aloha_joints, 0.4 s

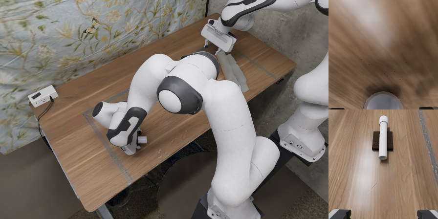R joints -51 31 49 -118 10 136 -59, 584 -237 173, 0 49 -87, 100 0 0, 60. L joints 4 34 15 -121 -29 122 35, 450 362 27, -33 -40 -85, 78 -63 0, 65. Camera -57 622 1035, 45 -37 -81, -63 -78 0
[0.063, 0.599, 0.265, -2.106, -0.514, 2.136, 0.618, 0.83, -0.898, 0.534, 0.847, -2.063, 0.177, 2.366, -1.027, 0.77]

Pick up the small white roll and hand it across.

[0.061, 0.595, 0.264, -2.118, -0.514, 2.163, 0.619, 0.28, -0.898, 0.534, 0.847, -2.063, 0.177, 2.366, -1.027, 0.77]
